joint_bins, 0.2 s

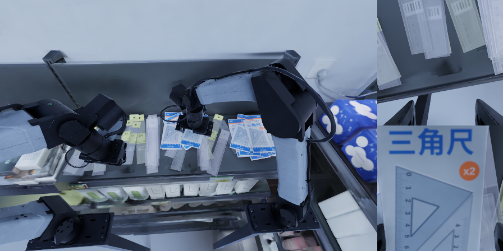R joints 40 120 84 -48 10 57, 330 -69 25, 19 -7 -98, -30 -95 1, 94. L joints -37 64 45 -59 -6 -26, 174 201 111, 23 -4 -97, -18 -98 0, 54. Camera -89 -1 573, 64 -6 -77, -6 -100 3

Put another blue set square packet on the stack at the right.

128 129 127 130 128 129 245 128 128 128 128 128 128 142
